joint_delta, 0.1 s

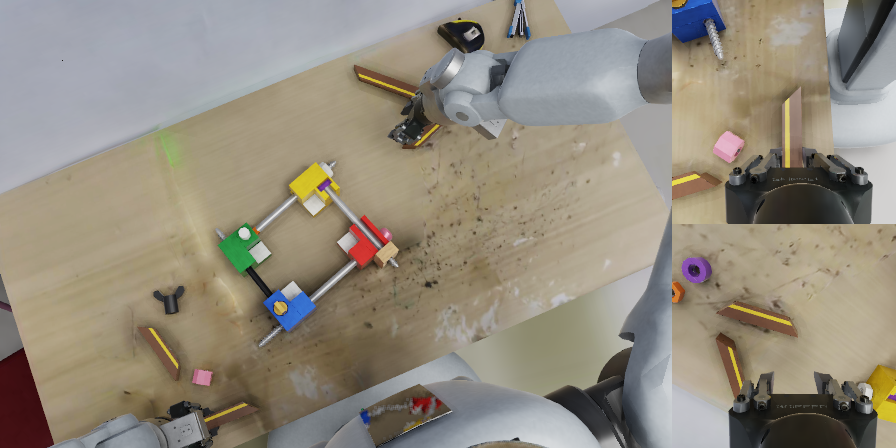R joints 26 46 -109 91 -82 23 -6, 500 -244 84, 27 19 -94, -59 80 0, 48. L joints -20 -23 130 -117 -27 19 5, 163 266 20, -1 -26 -97, -100 5 0, 24. Camera 145 41 1239, 20 -9 -98, -42 -91 0

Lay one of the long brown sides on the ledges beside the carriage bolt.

R492515510436468518556501 L500500500500500500500476
